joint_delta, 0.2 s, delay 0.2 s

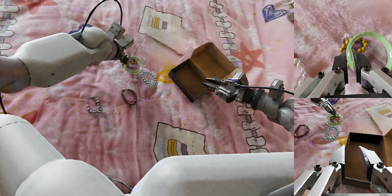R joints -82 40 32 114 33 -21 -31, 443 -176 156, 62 62 -49, 71 -71 0, 24. L joints -7 -50 67 -79 -74 28 3, 611 82 42, 41 -42 -81, -71 -70 0, 8. Camera 14 207 873, 44 -20 -87, -8 -98 18

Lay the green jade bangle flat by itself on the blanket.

R500500500500500500500501 L458532509454472521495492
